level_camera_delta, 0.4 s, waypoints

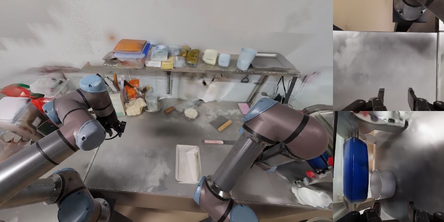R 725 811 432, 86 51 -5, -51 86 1, 46. L -248 595 385, 0 100 0, -100 0 7, 41. Camera 897, 1 74 67, 100 -1 0

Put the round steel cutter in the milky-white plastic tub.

R574532488502502499499 L497498501500500500499
